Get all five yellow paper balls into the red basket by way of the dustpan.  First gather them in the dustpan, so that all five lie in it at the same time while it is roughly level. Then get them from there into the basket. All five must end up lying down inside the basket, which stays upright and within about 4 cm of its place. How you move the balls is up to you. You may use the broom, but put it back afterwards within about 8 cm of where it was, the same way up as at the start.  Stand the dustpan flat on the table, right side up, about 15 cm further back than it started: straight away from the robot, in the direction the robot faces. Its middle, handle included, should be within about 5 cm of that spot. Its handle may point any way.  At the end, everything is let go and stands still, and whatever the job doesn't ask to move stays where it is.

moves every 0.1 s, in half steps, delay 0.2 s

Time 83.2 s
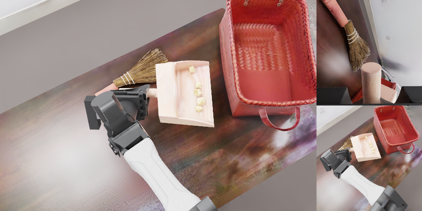C570 R489708342508558581495419558022

R589466620497490496490
R586472603499490497490
R577482585499490497490
R559494568498490499490
R533506547496490498490
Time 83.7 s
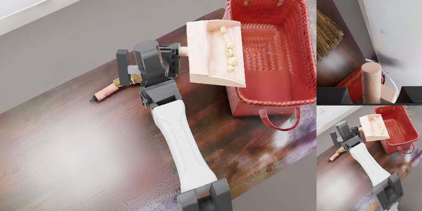C570 R510695366511556582495417556022

R510518531496490500490
R498524523495492502490
R495526520496494505490
R498526519496496503490
R500524518496496503490
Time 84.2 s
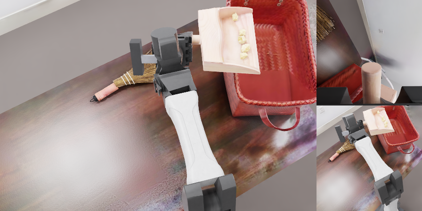C570 R517692371510555583492417556022

R500524518496496503490
R502522514
R503512508
R503500504
R501494503
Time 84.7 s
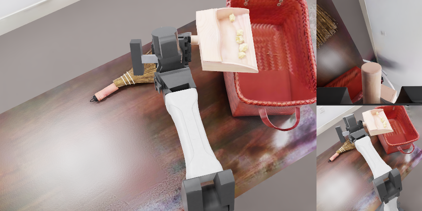C570 R516695373508557581492419558022

R501494503
R502496501
R502496501
hold
hold
hold
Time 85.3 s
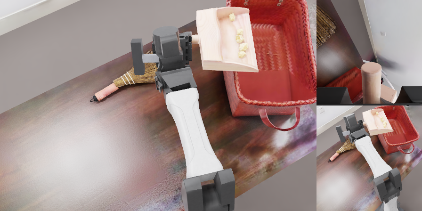C570 R516695373507557582492419557022

R531502499501500503490
R560504500499500506490
R584510495498500508490
R570514489495500506490
R559512484496496514490
R555502482498494519490
R555500482499490526490
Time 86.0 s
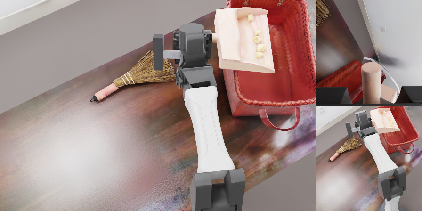C570 R531697376508557582497418557022

R547492480499494522490
R550486479501494531490
R549480481500492542490
R544476486502492552490
R548472492505494555490
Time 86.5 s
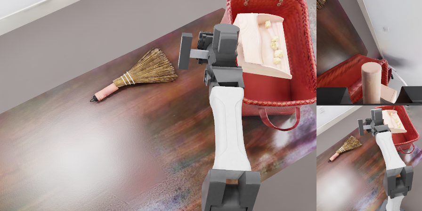C570 R546700375500560580508420560022

R538488498506494558490
R524520500500492560490
R517556501494490564490
R516572503492490565490
R507554503494490559490
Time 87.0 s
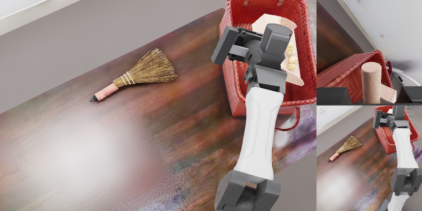C570 R562696373484554583533424556022

R500524504498492552490
R483498503501492536490
R472486502504492524490
R448450502502492501490
R430414498499494484490
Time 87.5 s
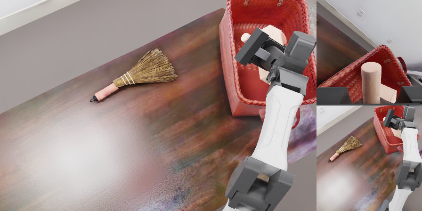C570 R568705374470550581552437558022

R419400499503498466490
R406400507511496454490
R405426495506498450490
R416430487504502449490
R450434483508504460490
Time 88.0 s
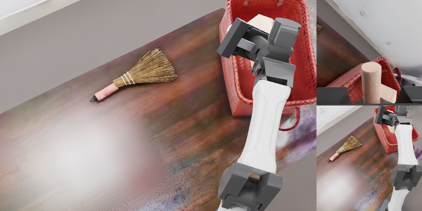C570 R556696375474555579540431561022

R451436481510506465490
R441440481508506469490
R431448478506508468490
R432460479506504474490
R428466479506504478490
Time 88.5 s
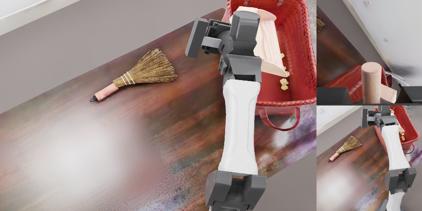C570 R542690376487559580522423560022

R436468476504504482490
R444474473503506484490
R448476475502506486490
R457476475502506490490
R466478477502506492490
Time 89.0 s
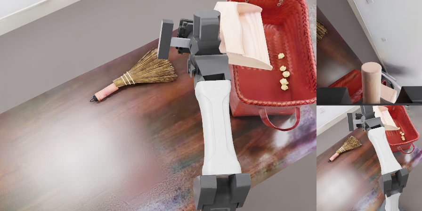C570 R527688376493559581511420559022

R473480478503506495490
R474480481502504496490
R473480483
R473480483
R474480485
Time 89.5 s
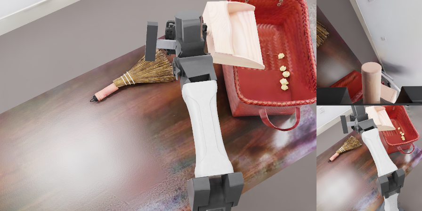C570 R521687375496559581507419559022

R473484487502504501490
R476488486
R479492488
R485496489
R488496488
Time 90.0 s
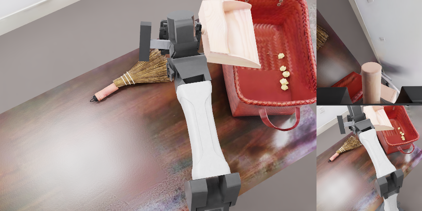C570 R518685375497558582506419558022

R490496489
R488496488
R489494490
R492494494
R498492495
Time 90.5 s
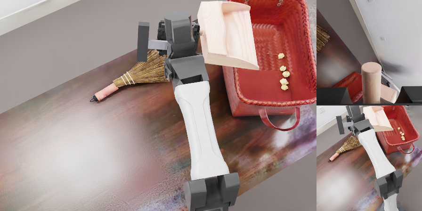C570 R517686374498558581507419558022

R502490496
R504492497
R501490498
R501490498
R501490498
R501492498
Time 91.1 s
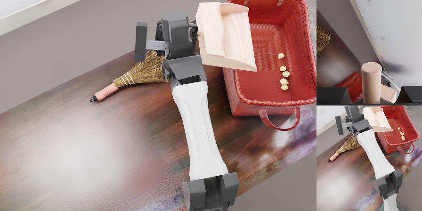C570 R516686374498559581508419559022

R501494498
R501494498
R501494498
R501494498
R501494498
R501494498
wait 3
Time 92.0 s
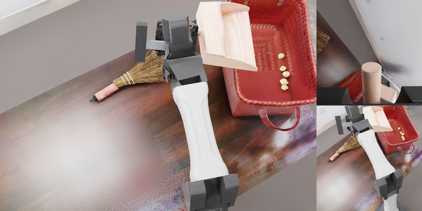C570 R516685373498558581508419558022

R500504500
hold
R502504501
hold
R500504500
hold
R489510499
R461528495496502500490
R414556486488504503490
R362592470480506504490
R321628453475508506490
R299662434472512502490
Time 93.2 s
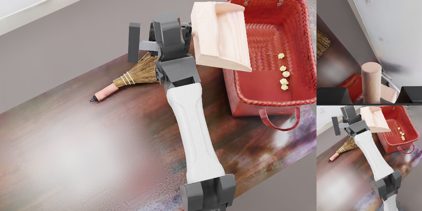C570 R509684372498558582508419558022

R368654451472516498490
R371670430473520492490
R362672404477524487490
R343678368484526483490
R378648394487518485490
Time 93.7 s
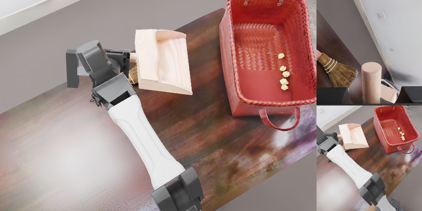C570 R471699358494564577510424564022

R384644376493516486490
R402634365501520483490
R410634349509522480490
R407638337514516480490
R424628347515510483490
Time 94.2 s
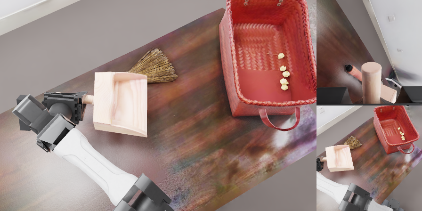C570 R440717332499565576509425565022

R460606384515512483490
R494580433514512484490
R518562480511516485490
R528552502507514486490
R526552506503510484490
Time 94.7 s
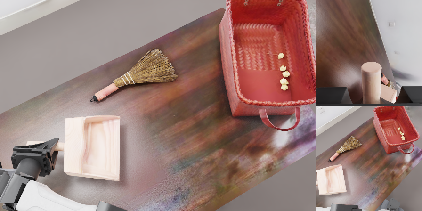C570 R422729304499559581506420559022

R522556504501506483490
R521558503500506482490
R521558503500506482490
R519554502497504483490
R515538501497502488490
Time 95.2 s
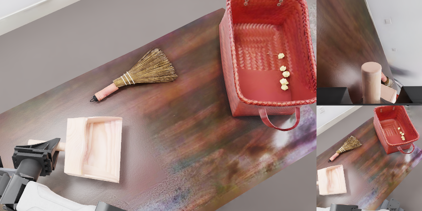C570 R423730304502556583508418556022

R510516502
R505500503
R503496504
hold
hold
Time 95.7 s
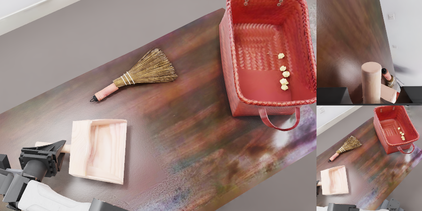C570 R425736304507557582503418557022

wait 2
R498496499
R498496499
R498496499
R498496499
R491510496
R486522493
R482532491
R480538491
R480536491
R481528493501502507490
R483522494503502508490
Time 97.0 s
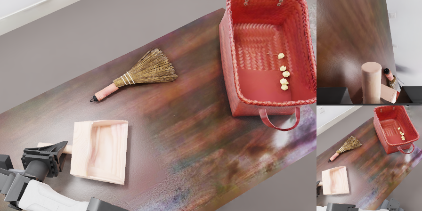C570 R425740304509557581501418558022

R483522494501500507490
R486522493
R488526492
R491530491
R493530492
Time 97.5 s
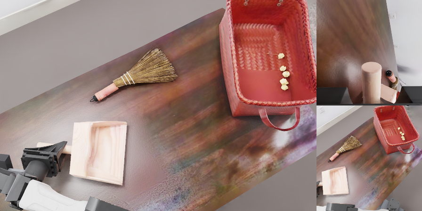C570 R424741305508557582505418557022

R494526490
R494524490
R494522490
R494522490
R494522490
R494520490
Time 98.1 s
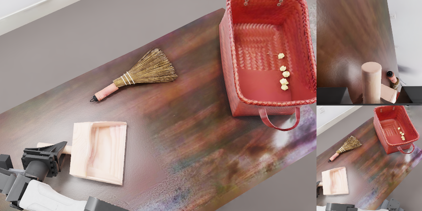C570 R424743305508557582505418557022

R494512490
R494504493
R495502496
hold
hold
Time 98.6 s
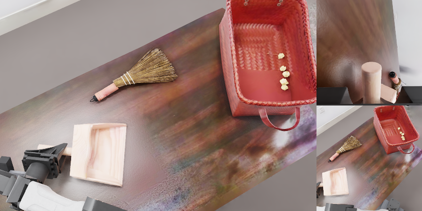C570 R423745304508557582504418557022

hold
R498502499500500500529
R498502499500500500529
R498502499499500502527
R498502499499500502506
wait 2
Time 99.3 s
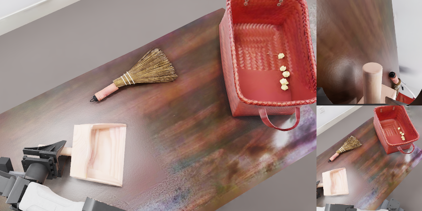C570 R423745304508556582504417556052

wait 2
R502496501498500499510
R502488501498500499510
R500484496500500500511
R498478490
R495470482
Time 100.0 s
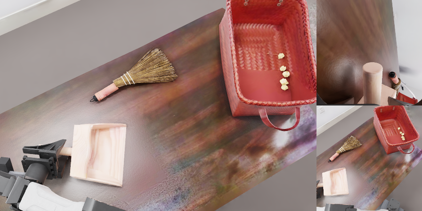C570 R423745304508557582503418557062

R492462470
R486450460501500507500
R480440453501500512500
R478428448502502514500
R479422446504502515500
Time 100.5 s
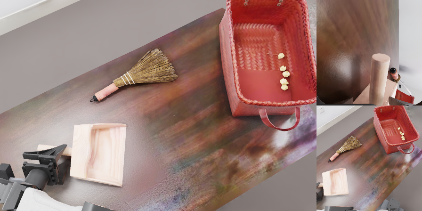C570 R425744298511558581498419558065

R480434466505504518500
R484450486507504519500
R492460503506504516500
R497462505504504511500
R499462506505502509500
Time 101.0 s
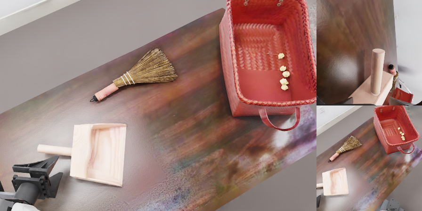C570 R422738289509558581500419558065

R497462507505502509500
R499464506503502508500
R497466505503502508500
R496470503503500508500
R496480503
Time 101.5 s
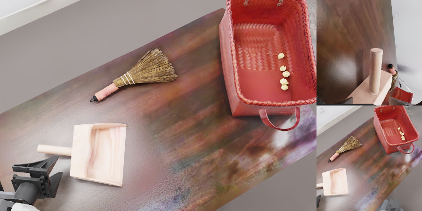C570 R422737289509557581501418558065

R497492501
R500506500
R498510499
R500510500
R500510500
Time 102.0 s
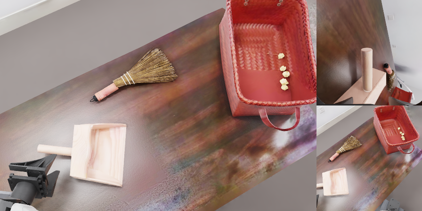C570 R421732290507556582505417556065

R500510500
R503510499
R503510499
R503510499
R503508499
R503508499
R503508499
R503508499
R503508499
R503508499
R503508499
R503508499
R500506500
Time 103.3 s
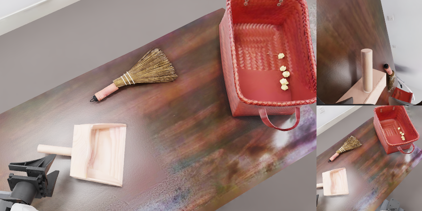C570 R421732290507556582505417556065

R500504500
R500504500
R500504500
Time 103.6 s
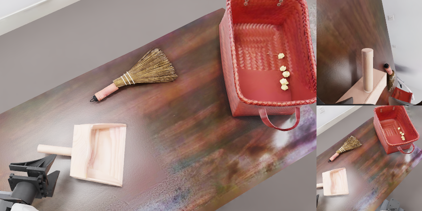C570 R421733290507556582504417556065

done
